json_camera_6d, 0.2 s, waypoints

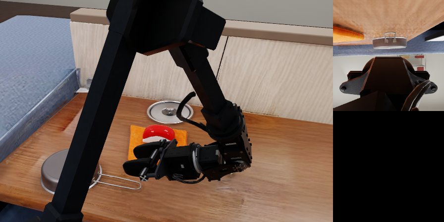R -49 79 581, -91 12 39, -30 45 -84, 38. Camera 419, 0 -87 -50
{"arm": {"position": [-0.049, 0.079, 0.581], "rotation": [0.278, 0.884, 0.375, -0.298, 0.450, -0.842], "gripper": 0.038}}

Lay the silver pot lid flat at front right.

{"arm": {"position": [-0.041, 0.050, 0.596], "rotation": [0.360, 0.890, 0.279, -0.377, 0.412, -0.829], "gripper": 0.038}}
